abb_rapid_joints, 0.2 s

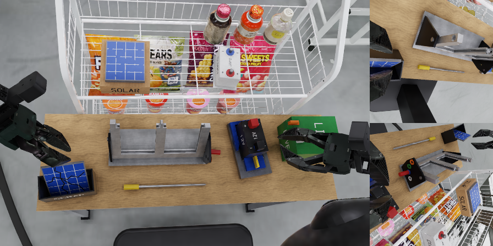R joints 30 -54 0 -131 -23 29 38, 329 -165 100, 32 72 -62, 91 -42 -1, 30. L joints 87 118 32 -72 61 -10 -68, 323 369 41, -29 -61 -74, -88 -14 46, 30. Camera 133 204 854, 31 -15 -94, -5 -99 14
T_ROB_R: MoveAbsJ [30.1,-54.3,-0.4,-131.2,-23.3,29.2,38.2], vmax, fine, tool0;
T_ROB_R: g_MoveTo 30.1;
T_ROB_L: MoveAbsJ [87.2,117.7,32.4,-72.1,61.2,-9.7,-68.4], vmax, fine, tool0;
T_ROB_L: g_MoveTo 29.9;

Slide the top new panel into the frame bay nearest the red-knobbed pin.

T_ROB_R: g_MoveTo 30.3;
T_ROB_L: MoveAbsJ [81.8,116.8,32.1,-78.3,62.9,-1.3,-63.8], vmax, fine, tool0;
T_ROB_L: g_MoveTo 30.4;
